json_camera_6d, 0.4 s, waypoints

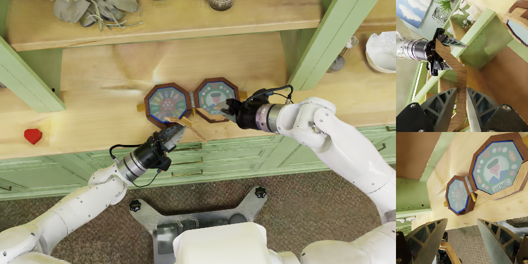R 69 -53 940, -66 -13 74, 62 46 63, 46. L -49 -14 932, 79 -61 -9, -27 -47 84, 13. Camera 1233, 0 -34 -94
{"right": {"position": [0.069, -0.053, 0.940], "rotation": [0.420, -0.880, 0.223, 0.624, 0.458, 0.633], "gripper": 0.046}, "left": {"position": [-0.049, -0.014, 0.932], "rotation": [0.553, 0.643, 0.530, -0.265, -0.467, 0.844], "gripper": 0.013}}

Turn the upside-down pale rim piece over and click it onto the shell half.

{"right": {"position": [0.130, -0.088, 1.018], "rotation": [0.435, -0.870, 0.232, 0.618, 0.476, 0.625], "gripper": 0.037}, "left": {"position": [-0.059, -0.015, 0.951], "rotation": [0.666, 0.697, 0.266, -0.337, -0.037, 0.941], "gripper": 0.000}}
